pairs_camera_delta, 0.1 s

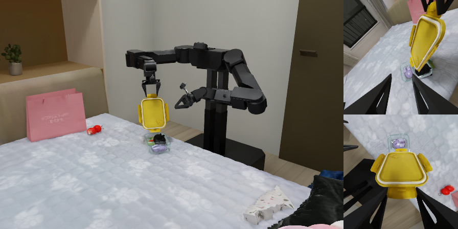R -120 -118 1888, 5 99 9, -98 7 -16, 62. L 29 -47 1804, -88 47 -12, -4 17 98, 45. Camera 818, 0 -94 -34

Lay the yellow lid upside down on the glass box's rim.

R: position x=-1 y=+4 z=-13 rotation rx=+0.5 ry=+0.0 rz=+0.5 grip=-41 | L: position x=-17 y=-56 z=+27 rotation rx=-0.5 ry=+4.4 rz=+3.1 grip=+1
